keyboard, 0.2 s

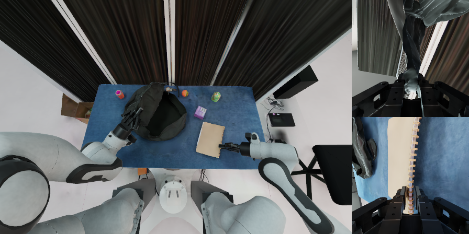R 292 796 120, -74 65 20, 62 76 -17, 14. L -178 601 268, 59 -24 77, -73 25 64, 11. Camera 848, 1 93 36, 100 -1 0

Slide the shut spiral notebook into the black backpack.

R> d1 r16 i1 j3 x14 L> x11
